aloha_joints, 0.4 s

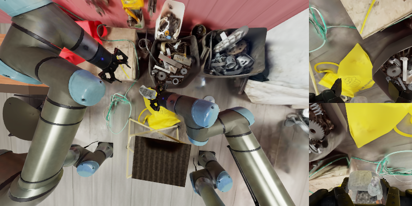R joints 113 -69 89 -136 -61 -44, 549 52 274, 15 59 -79, -97 26 1, 58. L joints 65 -58 55 -83 -115 98, 643 195 309, -23 -35 -91, 85 -52 -1, 82. Camera 548 17 767, -10 3 -100, 7 -100 -3
[1.138, -1.013, 0.955, -1.445, -2.010, 1.718, 0.94, 1.972, -1.209, 1.549, -2.367, -1.068, -0.773, 0.66]

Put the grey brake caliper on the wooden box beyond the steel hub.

[1.020, -1.194, 1.158, -1.650, -2.008, 1.285, 0.93, 1.972, -1.209, 1.549, -2.367, -1.068, -0.773, 0.20]
